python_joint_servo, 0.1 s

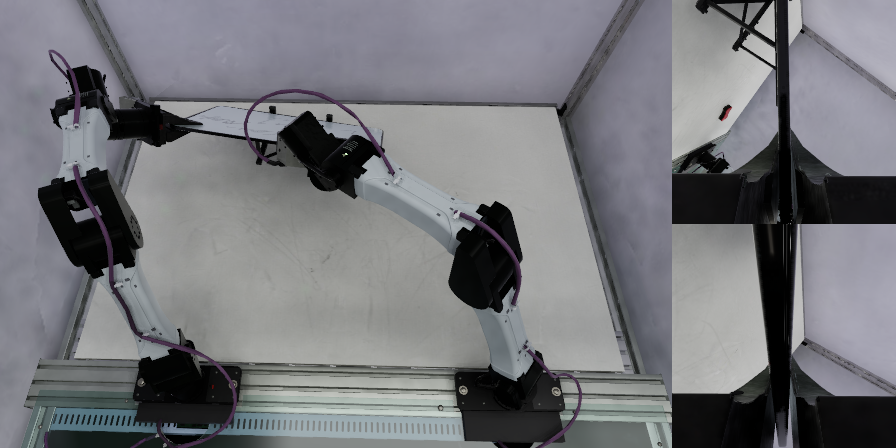R joints 50 121 115 -47 41 -46, 418 -4 227, 79 -6 -61, 60 -10 79, 6. L joints 22 119 108 -54 58 -53, 469 322 234, 52 -70 -49, 60 -11 79, 4. Camera -174 14 960, 50 2 -87, 2 -100 0
right.servo_j([0.876, 2.114, 2.011, -0.818, 0.709, -0.804])
right.gripper.move(0.006)
left.servo_j([0.380, 2.084, 1.880, -0.939, 1.008, -0.928])
left.gripper.move(0.004)

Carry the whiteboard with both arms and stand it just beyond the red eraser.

right.servo_j([0.860, 2.078, 1.950, -0.795, 0.695, -0.820])
right.gripper.move(0.000)
left.servo_j([0.358, 2.053, 1.827, -0.889, 0.985, -0.962])
left.gripper.move(0.000)
